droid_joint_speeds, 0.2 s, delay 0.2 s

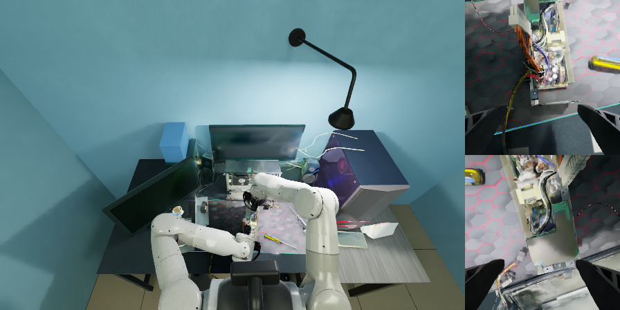R joints -151 84 118 -81 29 -18 41, 483 -88 108, 8 -2 -100, 42 91 2, 82. L joints 13 -63 13 -129 -135 -1 84, 287 -8 95, 38 -11 -92, -27 -96 0, 82. Camera -50 56 1165, 65 -1 -76, -3 -100 -1

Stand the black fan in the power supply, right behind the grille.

[0.02, -0.08, 0.00, -0.05, 0.21, 0.18, 0.06, 0.00, -0.14, 0.20, 0.04, -0.03, -0.07, 0.32, -0.20, 0.00]
